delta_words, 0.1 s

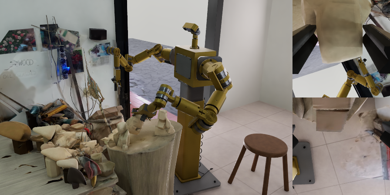R -260 755 2179, -2 100 -2, -36 1 93, 91. L -48 662 1468, -31 54 78, -90 -43 -6, 55. Camera 841, 0 34 94, 100 0 0

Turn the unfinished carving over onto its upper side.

R right 0 L right 5 down 5 near 14 tipaway 9 ccw 11 tipright 8 close 41
